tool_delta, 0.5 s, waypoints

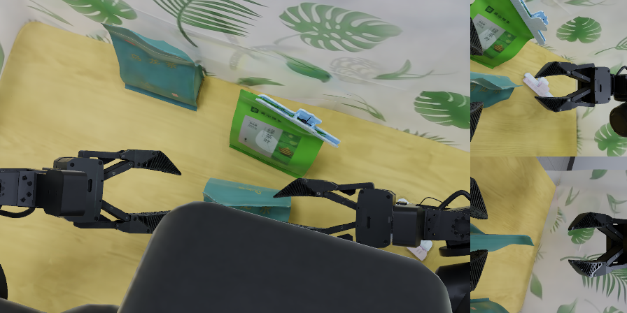R 65 859 100, -94 32 12, 6 -18 98, 34. L -83 804 116, 82 56 5, -7 18 -98, 50. Camera 1078, 0 98 20, 100 0 0

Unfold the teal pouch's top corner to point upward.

R493500505500500500501 L493502517500500499501
